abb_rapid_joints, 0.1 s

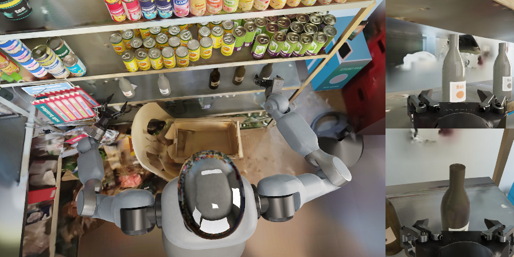R joints -42 36 0 95 73 -24 35, 633 -404 -212, 82 -15 -56, -18 -98 0, 103. L joints 49 -49 -19 -50 -52 -28 58, 586 379 -234, 82 -57 7, -58 -82 0, 87. Camera -9 31 951, 31 -1 -95, -9 -100 -2
T_ROB_R: MoveAbsJ [-42.1,36.5,0.4,95.4,72.7,-23.9,35.2], vmax, fine, tool0;
T_ROB_R: g_MoveTo 103.2;
T_ROB_L: MoveAbsJ [49.1,-49.0,-19.4,-49.7,-51.8,-28.3,57.6], vmax, fine, tool0;
T_ROB_L: g_MoveTo 86.5;

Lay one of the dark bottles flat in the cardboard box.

T_ROB_R: MoveAbsJ [-40.6,37.2,-0.7,93.1,72.0,-23.7,34.0], vmax, fine, tool0;
T_ROB_L: g_MoveTo 85.7;
